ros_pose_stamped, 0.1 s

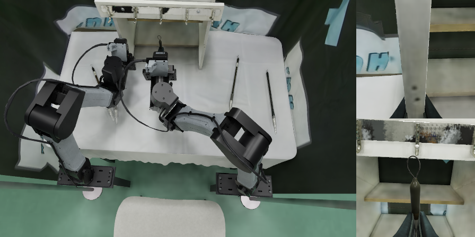R 388 29 265, 99 4 13, 3 -100 5, 6. L 493 191 134, 99 2 -16, 2 -100 -1, 12. Camera -46 -47 871, 32 1 -95, 6 -100 1
right_pose: {position: {x: 0.3880, y: 0.0292, z: 0.2650}, orientation: {x: 0.657, y: 0.028, z: 0.753, w: 0.003}}
right_gripper: {position: 0.0062}
left_pose: {position: {x: 0.4927, y: 0.1905, z: 0.1336}, orientation: {x: -0.762, y: -0.006, z: -0.648, w: 0.010}}
left_gripper: {position: 0.0118}

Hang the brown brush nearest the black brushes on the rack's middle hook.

right_pose: {position: {x: 0.3970, y: 0.0296, z: 0.2757}, orientation: {x: 0.642, y: 0.021, z: 0.766, w: -0.013}}
right_gripper: {position: 0.0000}
left_gripper: {position: 0.0053}
